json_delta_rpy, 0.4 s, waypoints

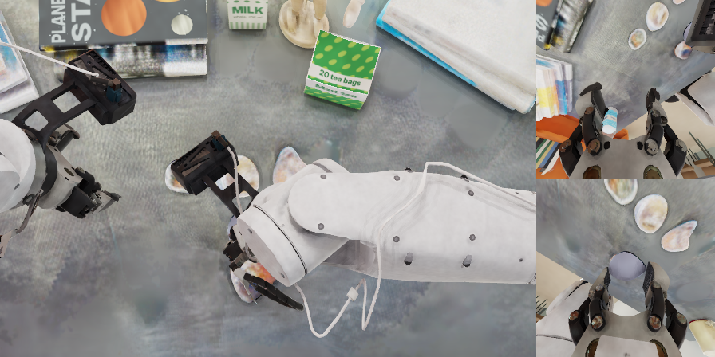R 282 21 85, 4 21 -98, 60 -78 -14, 60. L 342 206 182, 11 -19 -98, -73 -68 5, 70. Camera 222 6 913, 15 0 -99, -3 -100 0

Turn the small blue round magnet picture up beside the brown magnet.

{"right": {"position": {"x": 5.9, "y": 1.1, "z": 43.0}, "rotation": {"roll": 19.3, "pitch": 12.3, "yaw": -10.3}, "grip": 0.38}, "left": {"position": {"x": -10.6, "y": -30.2, "z": 26.9}, "rotation": {"roll": -22.8, "pitch": -7.2, "yaw": -5.1}, "grip": 0.59}}
